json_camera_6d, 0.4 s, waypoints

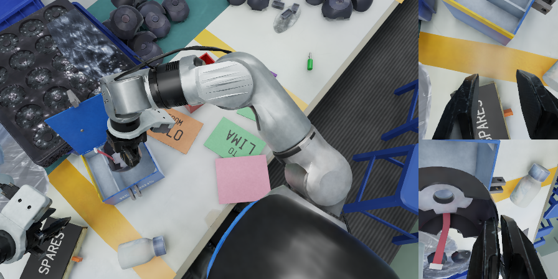R -159 46 535, -13 69 71, 61 62 -50, 3. L -292 149 511, 24 -12 96, 86 49 -15, 30. Camera 690, 0 -31 -95
{"right": {"position": [-0.159, 0.046, 0.535], "rotation": [0.785, -0.365, 0.501, 0.606, 0.619, -0.498], "gripper": 0.003}, "left": {"position": [-0.292, 0.149, 0.511], "rotation": [0.451, -0.865, -0.218, 0.860, 0.487, -0.153], "gripper": 0.030}}

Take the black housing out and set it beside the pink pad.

{"right": {"position": [-0.162, 0.043, 0.530], "rotation": [0.783, -0.361, 0.506, 0.605, 0.628, -0.489], "gripper": 0.000}, "left": {"position": [-0.292, 0.148, 0.511], "rotation": [0.460, -0.862, -0.211, 0.855, 0.494, -0.156], "gripper": 0.030}}
